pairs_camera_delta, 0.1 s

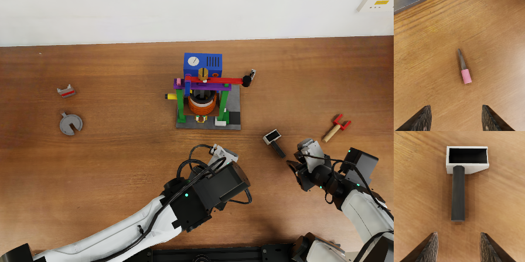R 293 90 761, -37 -30 88, 85 -48 20, 34. L 45 124 657, 23 -7 97, 89 43 -18, 45. Camera 787, 1 -37 -93

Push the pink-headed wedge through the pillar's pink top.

R: position x=+0 y=+0 z=+0 grip=+1 | L: position x=+13 y=+18 z=+34 rotation rx=+0.5 ry=-4.2 rz=-7.7 grip=+1
